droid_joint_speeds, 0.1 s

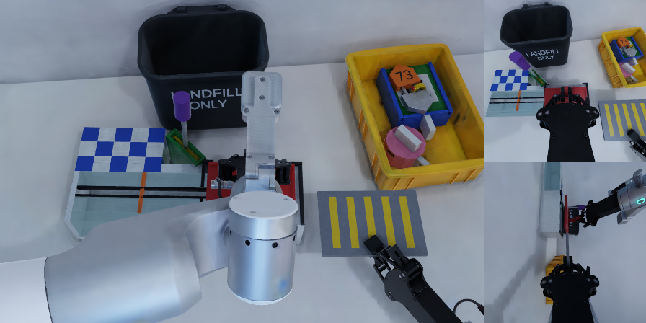R joints 56 71 -110 -105 -20 14 -46, 449 -203 95, 85 52 -4, 3 3 100, 6. L joints -81 8 91 -85 -117 11 75, 563 -49 146, 75 -3 -66, -6 -100 -3, 8. Camera 203 -19 744, 51 -2 -86, -4 -100 0

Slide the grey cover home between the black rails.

[-0.03, -0.02, 0.00, 0.03, 0.03, -0.03, -0.08, 1.00, 0.02, -0.01, 0.05, 0.02, 0.02, -0.04, -0.03, 1.00]
